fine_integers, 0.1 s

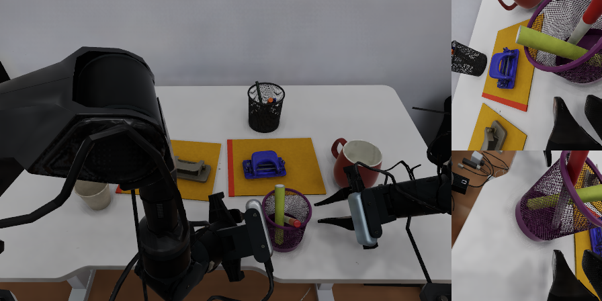R 236 -191 62, 25 74 -62, 82 18 55, 24. L 208 -44 61, 64 -49 -59, -75 -24 -62, 24. Camera -128 -15 603, 70 1 -71, 0 -100 -1
23601,-19069,6222,-14218,-22498,-12500,2434,20778,-4368,6112,-19705,18690,-13734,2436

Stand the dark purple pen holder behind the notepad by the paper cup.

23616,-16892,5953,-13791,-22578,-13244,2384,21168,-6749,5891,-19538,18709,-14269,2426
